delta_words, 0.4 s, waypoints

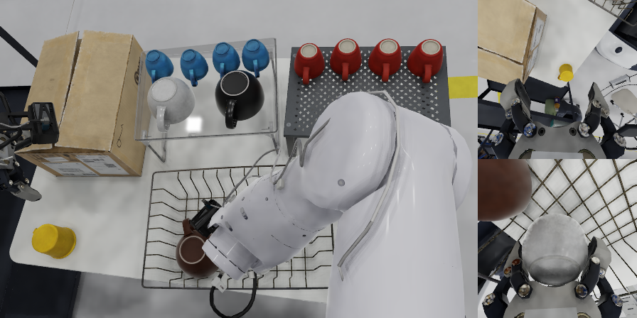R -125 850 136, -9 99 9, 69 0 72, 103. L -502 623 257, 9 100 3, 36 0 -93, 106. Camera 887, -17 91 37, 98 18 0

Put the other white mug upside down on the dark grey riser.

R left 1 up 38 away 3 tipaway 0 close 24 L tipaway 0 open 1
